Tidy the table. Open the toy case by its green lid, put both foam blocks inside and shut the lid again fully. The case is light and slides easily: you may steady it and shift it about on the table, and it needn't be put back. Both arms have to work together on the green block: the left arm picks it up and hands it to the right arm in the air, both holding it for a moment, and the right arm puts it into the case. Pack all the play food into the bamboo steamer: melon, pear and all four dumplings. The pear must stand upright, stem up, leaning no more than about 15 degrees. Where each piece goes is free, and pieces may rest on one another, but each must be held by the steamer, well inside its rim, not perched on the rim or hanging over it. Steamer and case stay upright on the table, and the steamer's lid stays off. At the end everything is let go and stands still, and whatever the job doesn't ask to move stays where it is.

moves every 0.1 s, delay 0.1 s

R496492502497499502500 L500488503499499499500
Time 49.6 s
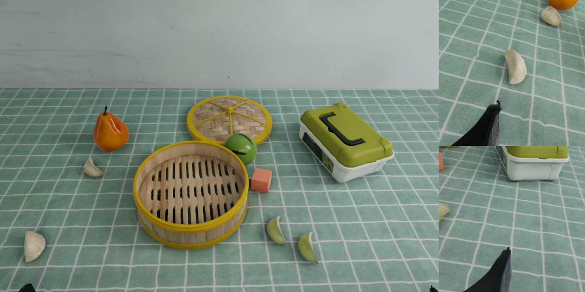C542 R580599293499535594598481508100 L428603290495542591597480515100

R493485504494498505500 L499475506498499498500
R490479506492498506494 L499462510498498497495
R489478508491498506494 L499456513498498496495
R488480509490497506500 L500455514497498496500
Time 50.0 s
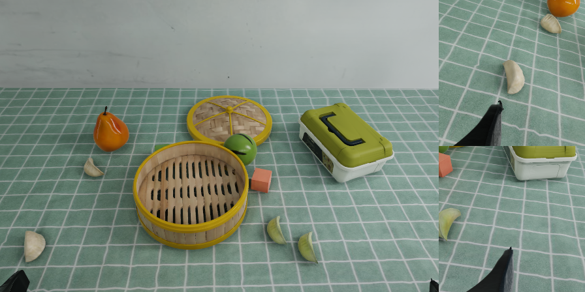C542 R578595294495542591599487511096 L428595292494544590596478517097

R492486507492499504500 L500469510497499497500
R492489507492500504495 L500472515495498497495
R492490508490498505495 L500472520493497496495
R494492507493498503500 L500478517495498497500
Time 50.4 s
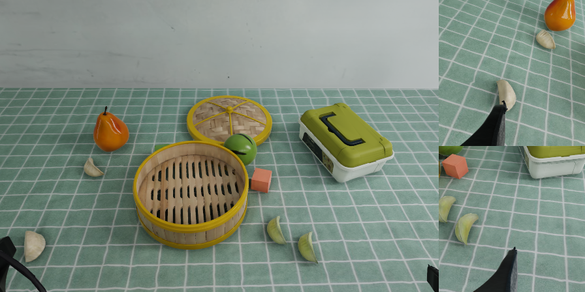C542 R575591296490550586599495515091 L427584296493548587595476521092

R497494505496499501500 L501487510498499498500
R499497502 L501496503
R499498502 L501498502
R499498502 L501497502
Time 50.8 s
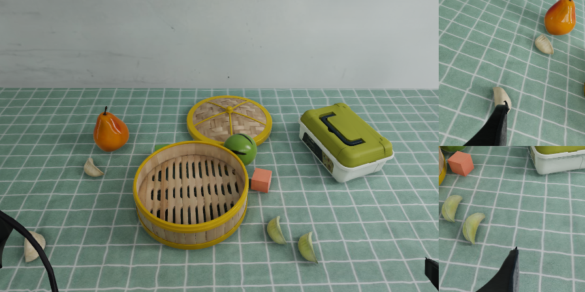C542 R574589297488554583599497516090 L427580299493551586594474523091

R500497502 L501497502
R501497501 L501497501
R501497501 L500498501
hold
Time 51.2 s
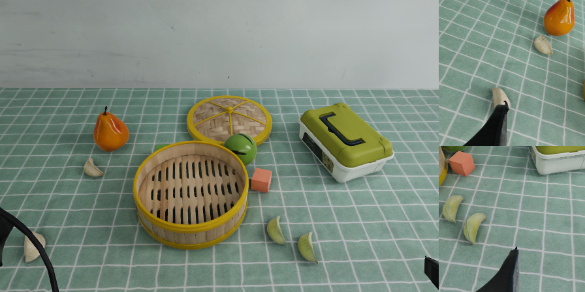C542 R574589297488554583599497516090 L428580300493551586594474523091

hold
hold
hold
R496499503497499502500 L500493509497499499500
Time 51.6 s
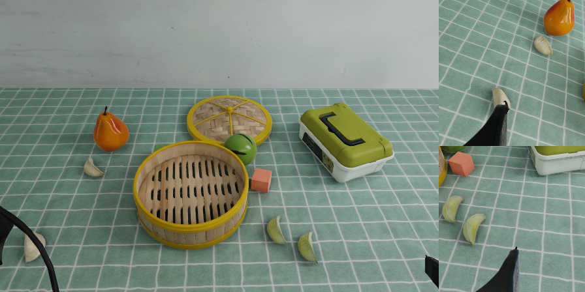C542 R574589297488554583599497516090 L428580300493551586594474523091

R492498506494499503500 L500485519494497497500
R488498508490499504495 L500482529491496496492
R486499509488499505495 L500483535489495496492
R487500509487500504500 L500486537488495496500
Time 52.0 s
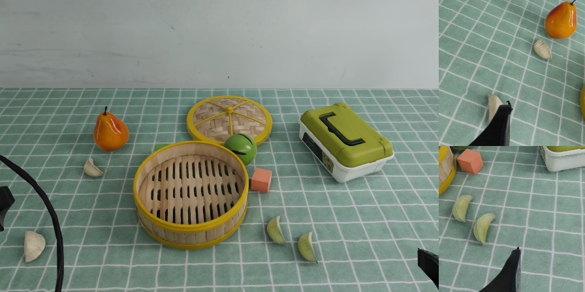C542 R571588299485559580598501518088 L428576305493556582593473526087

R488502510486500503495 L501493539487495497495
R487503510486500503495 L501499540487495497495
R487503510486500503500 L502503541486494497500
R491503506490500502500 L501503527491496498500
